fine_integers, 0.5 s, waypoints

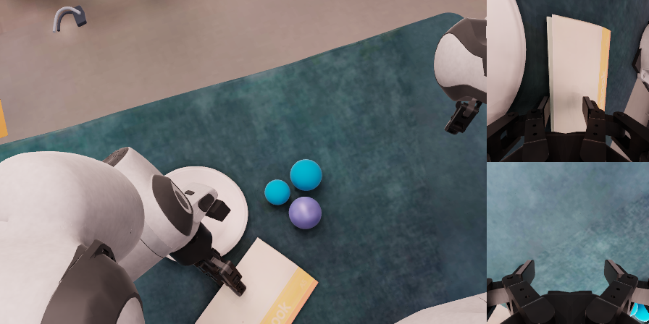R 339 -479 203, 0 0 -100, -64 77 0, 84. L 244 -10 34, -54 -35 -77, -65 -41 64, 41. Camera 41 44 988, 40 -16 -90, -37 -93 0
33946,-47866,20270,10706,-29525,69,8436,24392,-961,3425,21924,-12014,-4282,4064

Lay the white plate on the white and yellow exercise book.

33961,-47858,20264,10709,-29528,55,8439,25261,-421,3797,21906,-11964,-4347,4015
